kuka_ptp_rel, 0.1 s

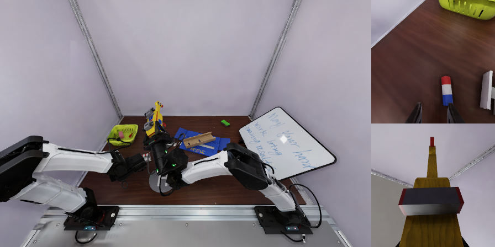R joints 79 136 97 79 52 104, 235 138 310, 86 32 40, 0 79 -62, 44. L joints -49 78 29 -41 -49 -83, 205 358 44, 55 51 -66, 60 -79 -11, 29. Camera -171 0 651, 78 1 -63, 0 -100 -1

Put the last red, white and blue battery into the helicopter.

R: GRIP(0.0)
L: PTP_REL {A1 0.00, A2 0.81, A3 -0.22, A4 0.68, A5 0.05, A6 -0.18}
L: GRIP(29.2)
